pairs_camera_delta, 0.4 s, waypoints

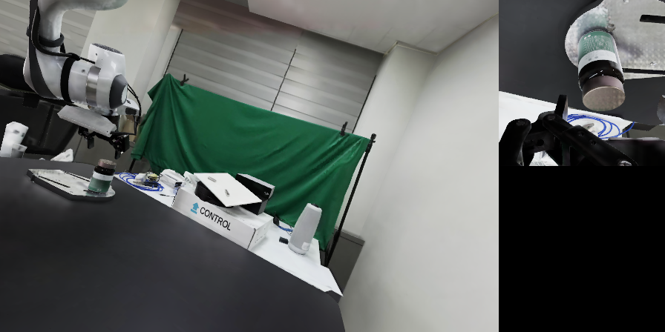R -504 -44 701, -39 77 50, -91 -38 -13, 84. Camera 349, 37 -93 -4

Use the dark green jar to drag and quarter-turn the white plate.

position x=-17 y=+35 z=+25 rotation rx=+1.9 ry=-0.8 rz=-0.8
